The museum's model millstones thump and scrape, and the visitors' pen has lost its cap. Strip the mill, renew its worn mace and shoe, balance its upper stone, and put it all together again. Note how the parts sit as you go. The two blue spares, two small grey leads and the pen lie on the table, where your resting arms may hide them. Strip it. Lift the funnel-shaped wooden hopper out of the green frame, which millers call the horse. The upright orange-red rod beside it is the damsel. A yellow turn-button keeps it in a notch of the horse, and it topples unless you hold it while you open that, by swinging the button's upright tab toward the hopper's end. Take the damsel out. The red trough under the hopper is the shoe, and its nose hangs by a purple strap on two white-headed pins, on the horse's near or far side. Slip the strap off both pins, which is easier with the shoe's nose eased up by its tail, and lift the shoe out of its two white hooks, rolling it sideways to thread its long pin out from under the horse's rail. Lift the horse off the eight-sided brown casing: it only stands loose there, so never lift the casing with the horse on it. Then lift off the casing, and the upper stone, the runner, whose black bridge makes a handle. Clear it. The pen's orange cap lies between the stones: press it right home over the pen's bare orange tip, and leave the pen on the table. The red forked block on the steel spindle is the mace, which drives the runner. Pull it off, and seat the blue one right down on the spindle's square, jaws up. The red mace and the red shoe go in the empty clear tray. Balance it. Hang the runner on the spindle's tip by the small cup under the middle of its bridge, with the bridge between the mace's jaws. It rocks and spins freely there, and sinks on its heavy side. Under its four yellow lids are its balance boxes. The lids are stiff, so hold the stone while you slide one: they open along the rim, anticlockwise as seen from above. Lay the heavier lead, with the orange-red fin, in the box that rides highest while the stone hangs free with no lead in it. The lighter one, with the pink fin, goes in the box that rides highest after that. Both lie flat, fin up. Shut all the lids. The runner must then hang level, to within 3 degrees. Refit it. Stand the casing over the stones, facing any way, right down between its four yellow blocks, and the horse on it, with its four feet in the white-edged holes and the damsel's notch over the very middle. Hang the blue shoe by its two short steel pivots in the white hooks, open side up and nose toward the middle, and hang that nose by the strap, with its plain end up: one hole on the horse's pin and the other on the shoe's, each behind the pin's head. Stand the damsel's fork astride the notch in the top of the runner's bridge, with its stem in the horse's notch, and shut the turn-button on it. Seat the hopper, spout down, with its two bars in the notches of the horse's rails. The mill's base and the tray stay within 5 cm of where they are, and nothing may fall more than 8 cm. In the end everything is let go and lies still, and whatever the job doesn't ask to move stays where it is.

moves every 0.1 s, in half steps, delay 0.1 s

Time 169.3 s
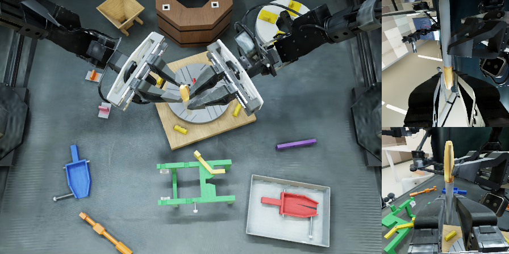C571 R497641309412498453453501588010 L502628308585492447552489585024

R497492499
R497494499
R497492499
R497494499
R498492501
R497494499
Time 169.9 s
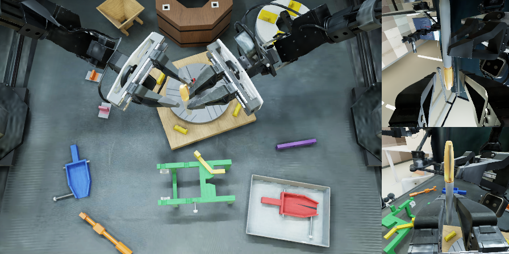C571 R497641309412498453453501588010 L502628308585492447552490585036

R498492501
R497494499
R498494501 L478494514500500500510
R497494499 L458488523502500499510
R497494499 L446484534501498497506
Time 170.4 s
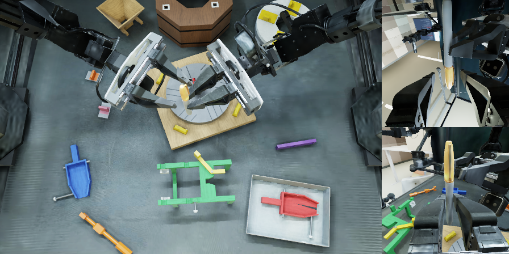C571 R497641309412498453453501588010 L500628309584493447552491585042

R497494499 L443486533
R522508504510494493490 L442488532
R547524509522486486490 L442488529
R564530517530482480490 L462490518467506519500
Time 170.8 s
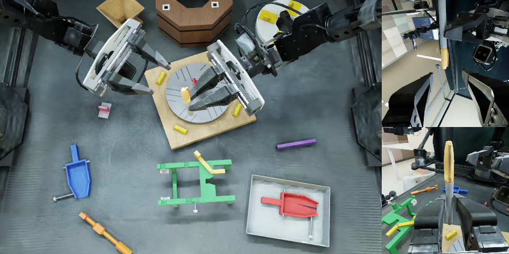C571 R499641308413502450450498587010 L490626316585492448551490585046

R568534522533482478490 L482496505433510540500
R567532518533480478490 L494498494413512550500
R568534515533480478490 L497498492410510553500
R563532518534480479490 L499496496409510551500
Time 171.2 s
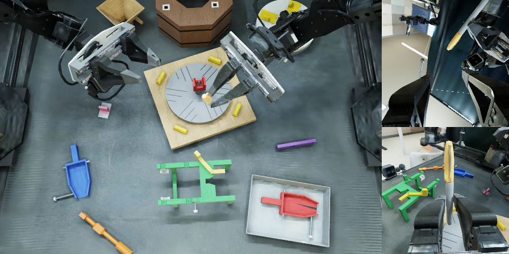C571 R509646311421522442439488579010 L487628319585492448551538577046

R559528523534482479490 L500498493409510551500
R559528523534482479490 L500500493408510554500
R559526523536480481490 L502498492408512554500
R559528523536480481490 L502498492408512554500
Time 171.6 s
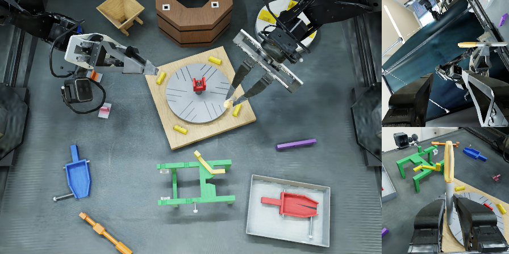C571 R520651314433543440428481567010 L487630319585490448532588535046

R560528525534482479490 L501500490408512554500
R562532521533482478490 L499500491408510554500
R569536517533480478490 L500500493408510554500
R566536516532480479490 L502500492407510555500
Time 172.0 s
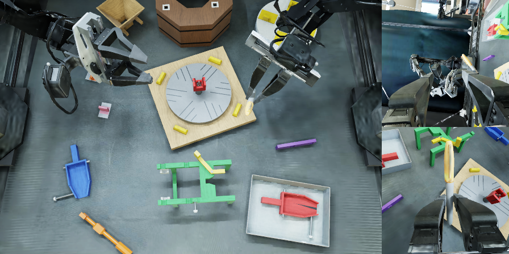C571 R531655316447562442418478552010 L486633317585489449499597477046

R567536518532480479490 L502500492407510555500
R567536518533482478490 L500500493408512554500
R569536517533480478490 L501500494410510553500
R568536515533480478490 L502496496410512553500
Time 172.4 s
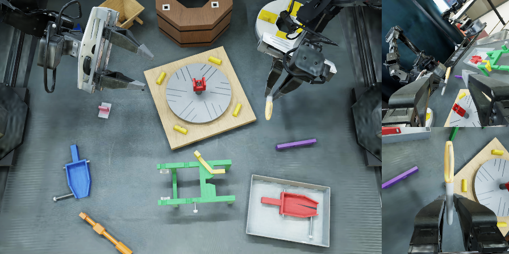C571 R541660320462579452410479537010 L485633313586489450466560428046

R567536513532478476490 L505494497410510553500
R567536513532480476490 L506494501411510550500
R567536513533478478490 L505494504412508552500
R568536515532478479490 L505494504446506531500
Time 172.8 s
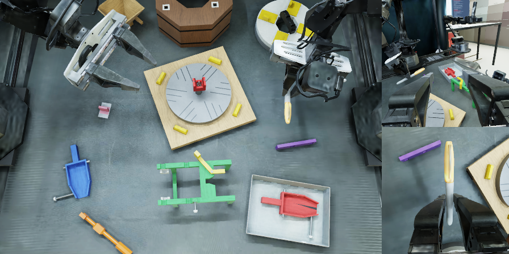C571 R552665323478591465404485522010 L483632310586490451450494414046

R566536516532478479490 L505496504479502512500
R546528508521486484490 L507496503
R533534502514490488490 L507498503
R526542502508494490490 L507496503
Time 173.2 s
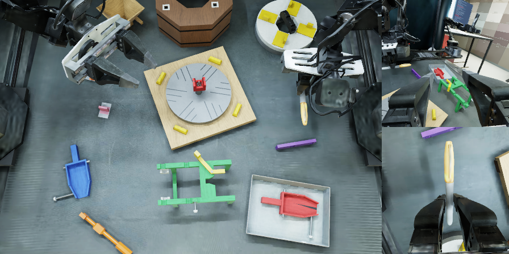C571 R561669325490597479401492509010 L483631310587490451450475417046

R524546501506496491490 L507498503
R521542498506496491490 L506496501
R519538497504496492490 L506496501
R517530496503496493490 L507498503
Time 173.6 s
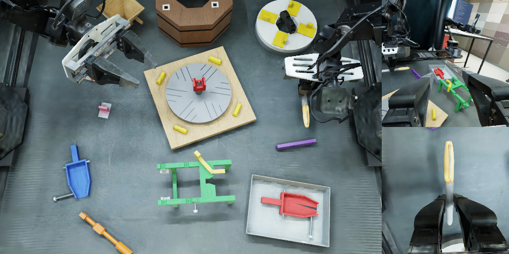C571 R564675326493598484400494506010 L483631310587490451450475417046

R514526496501498494490 L507498503
R509526496 L507498503
R508528494 L506498501
R508528494 L506498501
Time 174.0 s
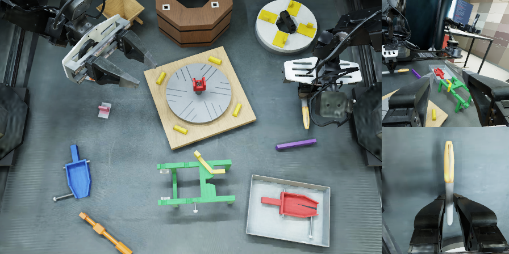C571 R564677327494599485400494505010 L483631310587490451450475417046

R508526494 L504498502
R510520493 L504498502
R512516492
R512514492 L504498502
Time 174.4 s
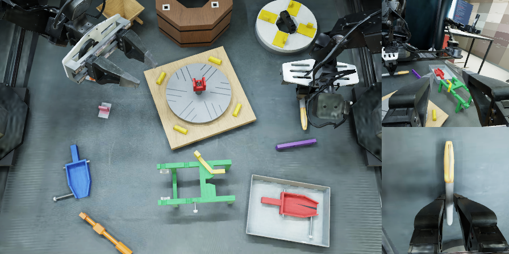C571 R564680327494599486400494505010 L483630310587490451450475417046

R510512493 L504498502
R509512492 L505498504
R512512492
R509512492 L504500502
R510512493
R508510494
R509510492
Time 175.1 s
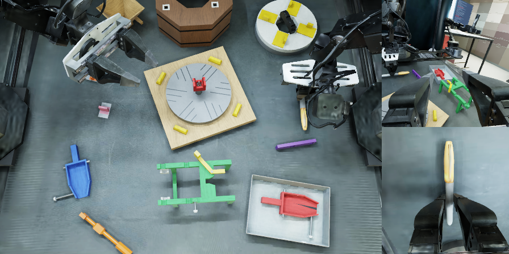C571 R564680327494599486400495505010 L483630311587490451450475417046

R510510493
R510510493
R510510493
R509510492
R510510493
R508510494
R507508496
R506508494
R506508494
R507508496
R507508496
R507508496
R505508497
R508508494
R507506496
R507510496 L493500512507486503500
R507512496 L487500523513472508500
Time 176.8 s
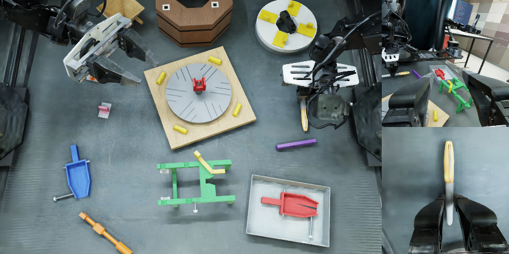C571 R565680327495599485400495505010 L483630311587490452451476416046

R507512496498498497524 L476500528515462512500
R507510496498498497524 L469502533513458513500
R505508497499500498519 L466504535510458515500
R505506497 L464506536508458516500
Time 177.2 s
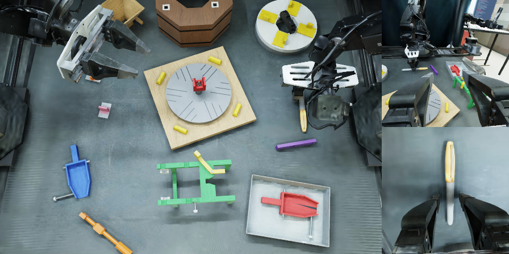C571 R565681326495599485400495505031 L481630317596499471472482406046

R505506497 L461506538508458516500
R507506496 L459510539506456516500
R499478503 L459510539501458516500
R491450508500504500500 L459512539498460516500
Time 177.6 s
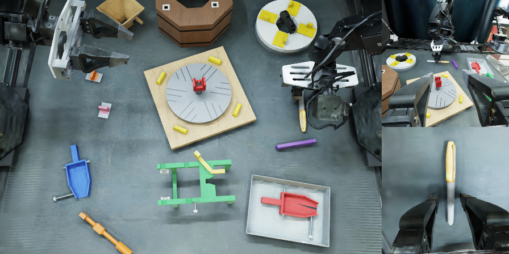C571 R565681326495599485400496505033 L476630326600507498499486401046

R486446512 L468512531497470514500
R463446513501518504508 L466512532494470513500
R446448509498532504508 L462512537491466516500
R454460507498526504505 L469514525492476513500
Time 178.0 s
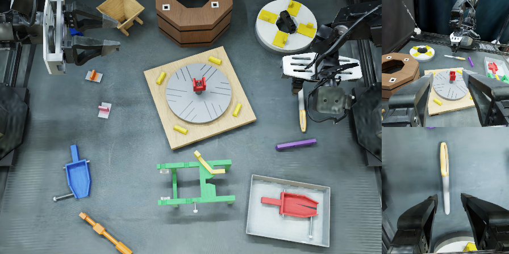C571 R562672327494599485401496512038 L471630333597514518520485403046

R449464503498528504500 L469510530490474514500
R439464502498534504500 L465506538486468514500
R426460501496540505500 L460504541479464516500
R423458501496542505500 L461500543477464516500
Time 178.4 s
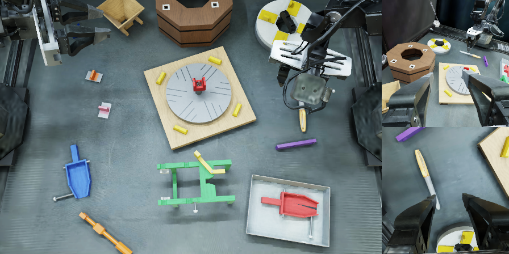C571 R553666328489598486406494532041 L465631340591523535539482410046

R422458499497544507500 L459504544473464518500
R422458499497544507500 L461502545475464517500
R421456500497542507500 L462502544473464518500
R421454500496542505500 L463504546474466519500
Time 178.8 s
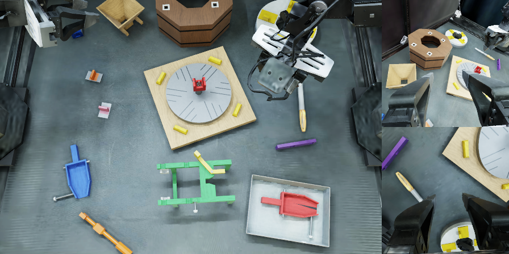C571 R541660328483598488419493558041 L458631347580538547558472424046

R421454500496544505500 L464502543474468519500
R422456502497542507500 L464504543471468517500
R422458502498542508500 L464506540468468517500
R422460502499542506500 L466506539466470518500
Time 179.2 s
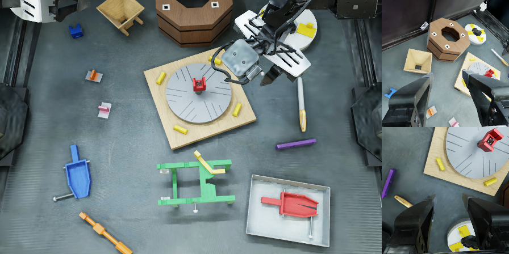C571 R529653329479597491438494578041 L452632355565554554575468442046

R419468501497542507500 L467504537467470515500
R419474501498542508500 L468506535465470516500
R423492503498542508500 L471504532466472513500
R429502502500538507500 L472504530469476511500
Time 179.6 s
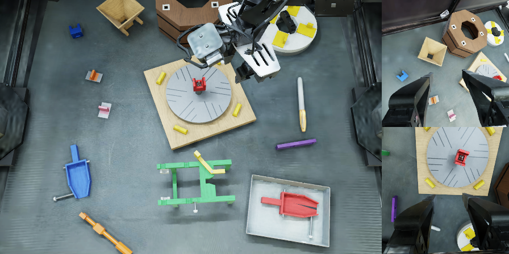C571 R517650329476597496463495593041 L446632360551570551586465463046

R443506502500528507500 L478502524477482508500
R453506502500520507500 L483502518481486508500
R461506502500516507500 L487502513484490506500
R466508503502514506500 L487500513489492505500
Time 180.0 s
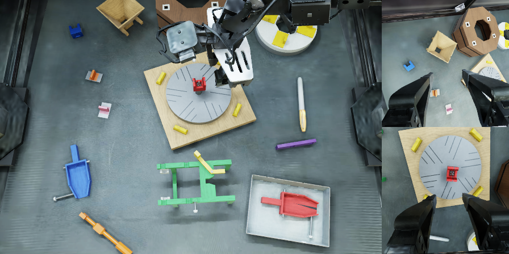C571 R510653329475597499480495598041 L443633364542579545591464477046

R469506501502510506500 L489502512491492504500
R471500503502508506500 L492500510492492503500
R473500503502508506500 L492500510492494503500
R472498502502508506500 L493500512492494503500
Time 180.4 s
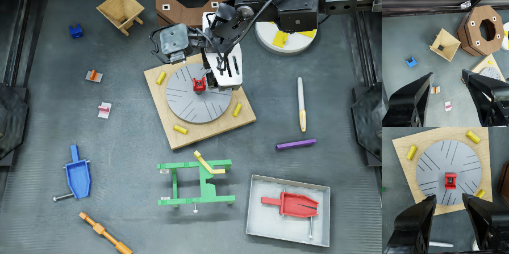C571 R507656329475597501486496599041 L441633365539582542592465482046

R474498501502508506500 L491500511492492503500
R475494502503508508500 L492500510495494503500
R479492502502504506500 L496500508
R482488502502502506500 L497500507
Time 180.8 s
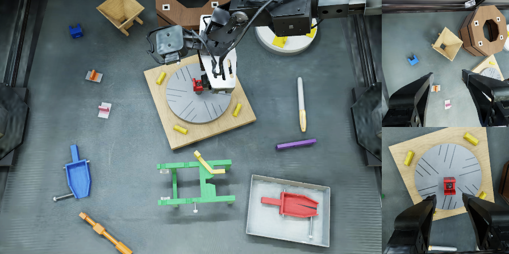C571 R505658329475597502491495599041 L440633366537584539593465486046

R484486501502500506500 L497500507
R487484502502500506500 L497498507
R485484503502500506500 L497498507
R485484503502500506500 L496500505
R487486502502500506500 L497500507
R487486502502500506500 L497500507
R487486502 L497500507
R487486502 L498500504
R487486502502500506500 L499498506
R488486501 L497500507
R487486502502500506500 L498500504
R487486502502500506500 L498498504
R487486502502500506500 L497500507
R488486501 L499500506
R487486502 L497500507
R487486502 L499498506
R488486501 L498500504
R488486501 L498500504
R487486502 L497500507
R487486502502500506500 L497500507
R488486501 L496500505
R487486502 L499498506
R487486502502500506500 L498500504
R486506500502498506500 L489508509484492506500
R486530500503496505500 L483516511468488509500
R486538500 L477520516458484513500
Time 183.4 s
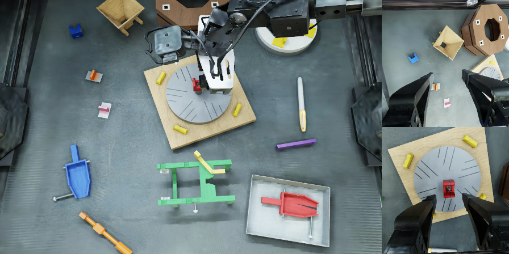C571 R504659330474597503491495600041 L440634366535587535593466490046

R486536497 L478518514458486513500
R489520498 L483514514458486513500
R492506498 L484514513458486513500
R494498499499498503460 L483516514458486513500
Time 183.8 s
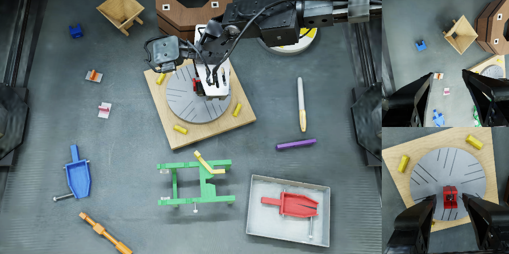C571 R503665329474597503491495599041 L437638368526595514596473505046

R494496499499500503460 L482520512457484512500
R496496501499500503472 L480528513458484513500
R494496499501500502481 L480534513458484513500
R496494501502500503481 L481552511460486512500
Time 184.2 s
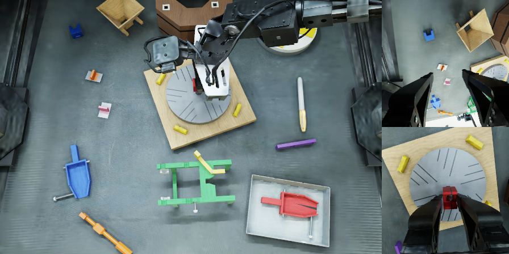C571 R503666329474596502491495599019 L434642369518598491597483518046

R496496501501500502481 L482566509460486512500
R496496501 L487550506472490509500
R494496499 L489552502480492506500
R494496499 L491562501484494506500
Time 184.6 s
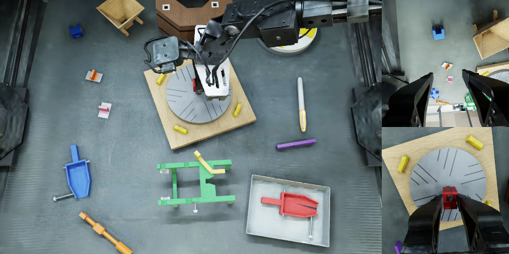C571 R503666329474597502490495599019 L432652370514595472596494526046

R496496501 L487578499483494507500
R496496501 L487560494487496506500
R493468500501500504490 L489560495489496505500
R490442499 L489568495487496506500
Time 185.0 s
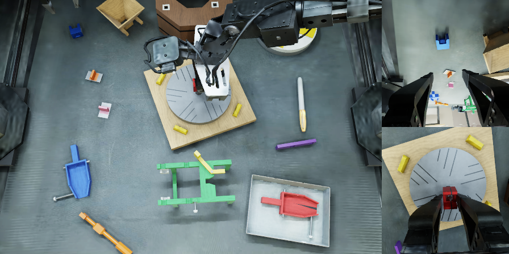C571 R503666329474597502490495599019 L431663371512593466596498529046

R486418500503500508490 L491580497486494504500
R484424501502500511490 L491556497489496505500
R501444476501492509490 L492526496492496503500
R517462450502484506490 L493504493
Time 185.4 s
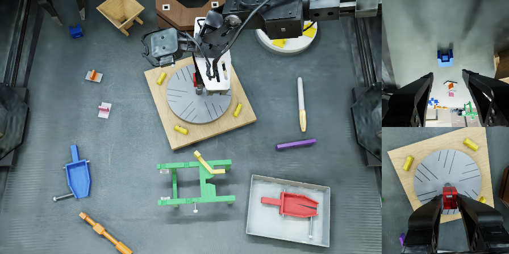C571 R503659329475597502490495599019 L431675372511591461595501530046

R530468430501478504490 L492498496
R522476447501484504490 L494498494
R522484447501484504490 L492498496
R526488442502480506490 L494498494
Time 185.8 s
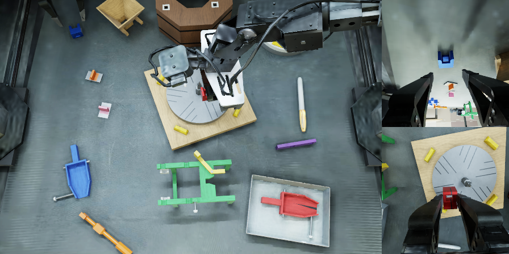C571 R508656319475597499480495598019 L431675372511591460595502531046

R532490428502476506490 L494498494
R519488446500482507490 L494498494
R519490446499484506490 L494498494
R524492443499482506490 L492498496
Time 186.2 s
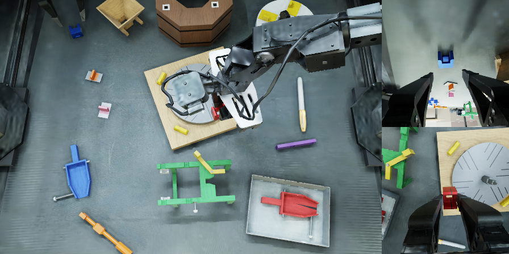C571 R513657309475597497469495595019 L431675372511591460595502531046

R531494427499476506490 L494498494
R521490445500482507490 L495498496
R521492445502484506490 L497498495
R525492440501482504490 L498498497
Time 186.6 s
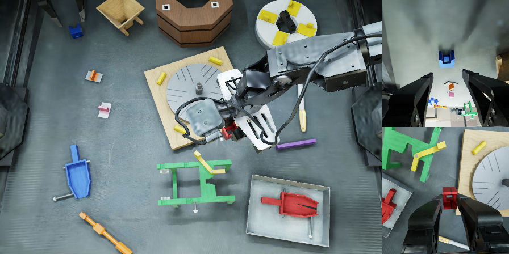C571 R518658299475597493459496591019 L431675372511591460595502531046

R531492427499476506490 L498498497
R521492448499484506490 L496498498
R521494448499484506490 L498498497
R526498442501482504490 L496498498
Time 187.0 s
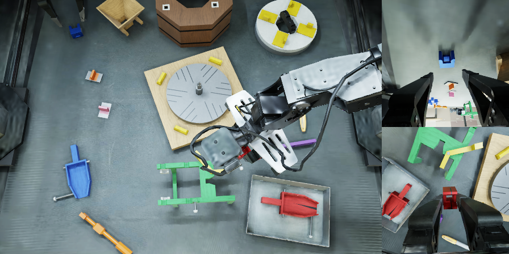C571 R523658289476597491449496586019 L431675371511591460595502531046

R532498426499476506490 L498498497
R521496445499484506490 L498498497
R521502448499486506490 L498498497
R523508444499484506490 L498498497
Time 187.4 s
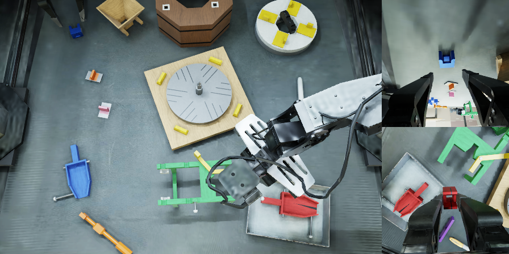C571 R529659279477597488439495579019 L431675371511591460595502531046

R532514428499478503490 L496498498
R521508448499484503490 L498498497
R518520452499486503490 L498498497
R522534450499484503490
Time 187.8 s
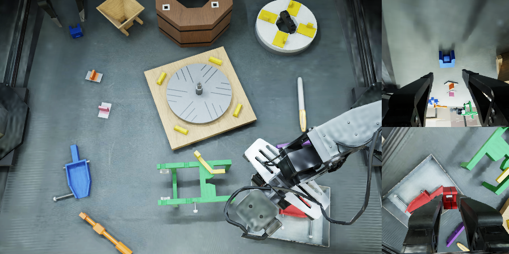C571 R533662269478596485431495572019 L431675371511591460595502531046

R528540441499482503490 L498498497
R521528455499486503490 L498498497
R512532471498492501490
R503538483
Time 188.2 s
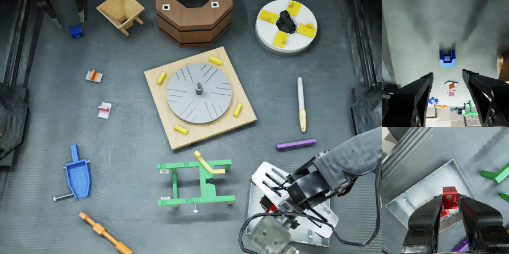C571 R538667261479596483425495566019 L430675371511591459595502531046

R503542486498498501490
R503536486
R504530488501496502490
R502520492
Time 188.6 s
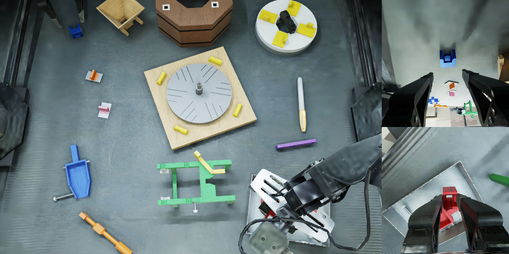C571 R539674259479596483425496565019 L430675371511591459595502531046

R501516494
R498514497
R498516497
R498516497
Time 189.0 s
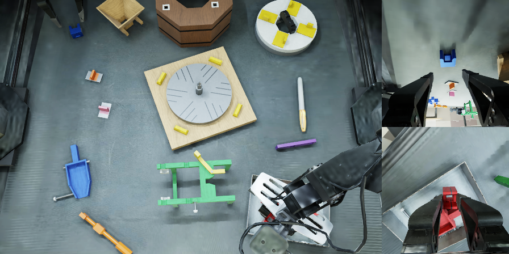C571 R539677259480596483424495565019 L430675371511591459595502531046

R498518497
R496512498
R498504497
hold
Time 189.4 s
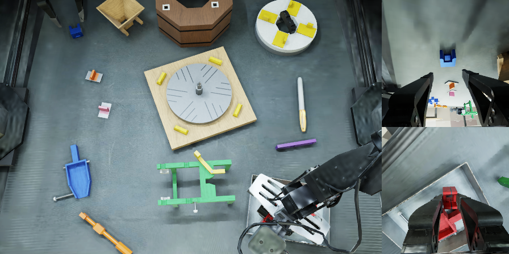C571 R539679259480596483424495565019 L430675371511591459595502531046

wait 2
R499500498498498501514 L501522502503502501500
R497500499498498501511 L503546501504504499500
R499498498500500500509 L506554494
L506550484
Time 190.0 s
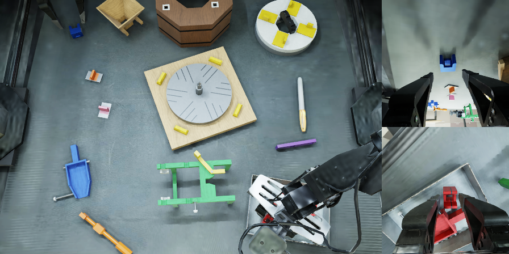C571 R539679258480596483423495564029 L430678372511592461595502532046

L507532486
L508518490
R494470502497500502500 L506512491497506499460
R492440503496500505500 L506510494497504499460
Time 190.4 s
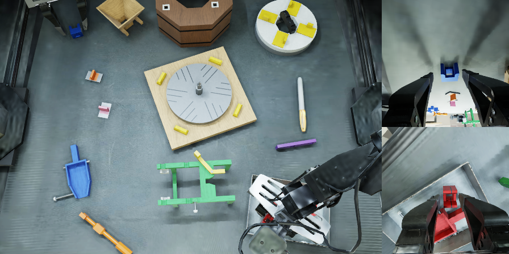C571 R539679259480597483423495564029 L430682371511592462595501532039

R498426523494508509500 L506508494497504499468
R503426544495518511500 L506508494497504499474
R507448546497518507500 L506508494497504499474
R506458556496524508500 L504508495497504499474
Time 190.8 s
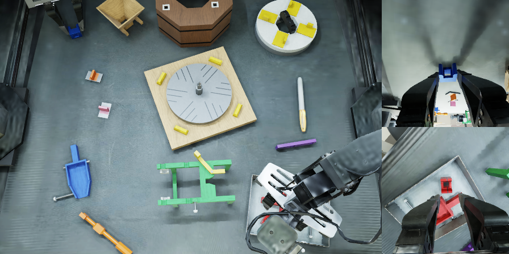C571 R540669262476595482427494568029 L430683371511592462595501531026

R507460565495530511500 L506508494
R502468557495526511500 L504510495
R503468558496526512500 L505508497
R504464564497528514500 L506510494
